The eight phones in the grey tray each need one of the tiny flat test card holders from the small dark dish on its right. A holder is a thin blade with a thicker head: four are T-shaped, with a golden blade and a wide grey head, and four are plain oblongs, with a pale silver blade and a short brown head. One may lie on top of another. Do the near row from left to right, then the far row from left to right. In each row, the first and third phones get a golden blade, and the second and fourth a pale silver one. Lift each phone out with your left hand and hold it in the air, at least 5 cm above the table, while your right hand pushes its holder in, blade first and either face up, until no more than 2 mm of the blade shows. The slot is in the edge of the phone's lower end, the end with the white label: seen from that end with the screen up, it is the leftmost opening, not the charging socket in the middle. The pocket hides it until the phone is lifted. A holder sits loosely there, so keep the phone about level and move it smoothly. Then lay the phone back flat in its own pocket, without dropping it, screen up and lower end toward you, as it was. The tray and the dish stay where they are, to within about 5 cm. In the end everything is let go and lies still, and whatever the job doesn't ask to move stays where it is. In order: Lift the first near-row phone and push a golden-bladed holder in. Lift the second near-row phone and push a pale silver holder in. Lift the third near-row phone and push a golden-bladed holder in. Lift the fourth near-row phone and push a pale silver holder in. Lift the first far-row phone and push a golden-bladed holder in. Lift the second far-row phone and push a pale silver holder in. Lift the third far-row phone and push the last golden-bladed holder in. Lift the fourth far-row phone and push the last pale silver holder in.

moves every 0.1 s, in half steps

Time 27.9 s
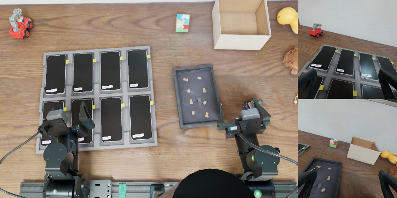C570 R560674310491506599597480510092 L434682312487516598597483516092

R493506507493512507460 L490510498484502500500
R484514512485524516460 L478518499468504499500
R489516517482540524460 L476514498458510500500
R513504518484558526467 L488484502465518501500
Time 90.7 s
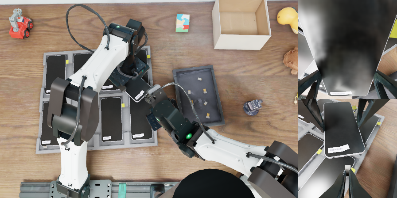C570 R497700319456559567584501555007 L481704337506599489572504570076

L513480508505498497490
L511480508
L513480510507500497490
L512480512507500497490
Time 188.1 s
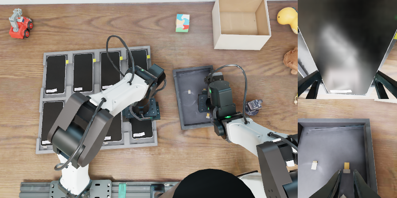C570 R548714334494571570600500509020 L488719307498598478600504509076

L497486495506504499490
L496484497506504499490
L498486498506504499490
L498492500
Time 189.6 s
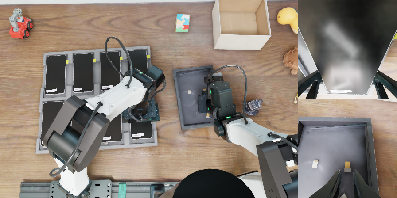C570 R548714333493572569599500510020 L488718307499598482600502507076

L498518498
L498516498
L498512498
L498512498
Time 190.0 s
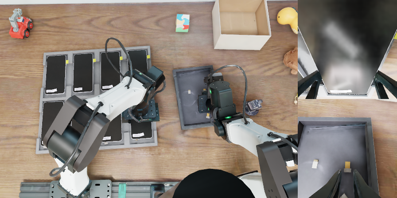C570 R548714333493572569599500510020 L488719307499598483600502507076

L498512498
L498512498
L498512498
L498512498
L498512498
L498510498
L500504498
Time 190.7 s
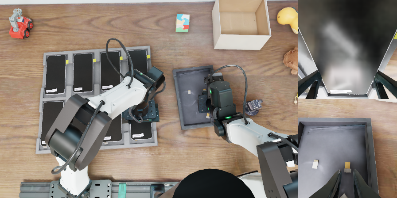C570 R548714333493571570599501510020 L488720306498598481600503507076

hold
hold
R499508504 L500502500500500500517
R499514508 L500502500500500500517
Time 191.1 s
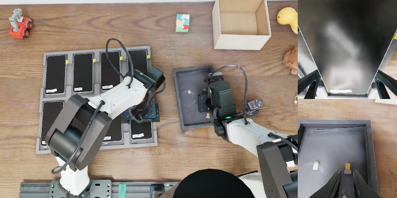C570 R547713334492570571599501510020 L488720306498598481600503507085

R499522506 L500500500500500500512
R500534500492500497500
R500530498492498497500 L500480500
R500522498494498499500 L500460500
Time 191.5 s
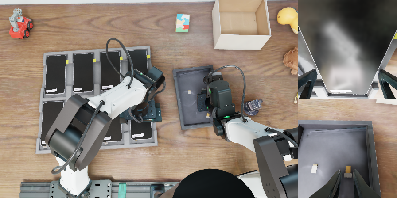C570 R547715335492570571599501510020 L488720306498598481600503507091

R500516498 L501432504
R501518496494498499500 L510406516507500495500
R499518496494498497500 L513392522511500492500
R499518496494498497500 L488408537516500490500
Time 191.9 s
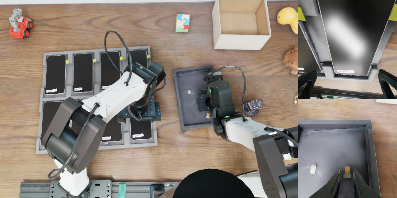C570 R547715335492570571600501510020 L487710305495597477600506506091

R499514496 L460432549516500490500
R498506498 L433448553511500494500
L449458543511502496500
L451464543511504494500
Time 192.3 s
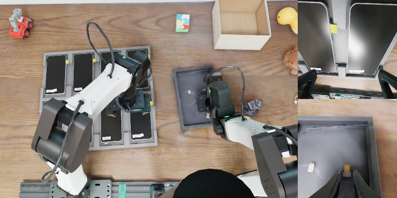C570 R548717335493571570599500510020 L478706310497598478600505509091

L444466546513506494500
L429468554513504494500
L440468546513504496500
L442470546513506496500
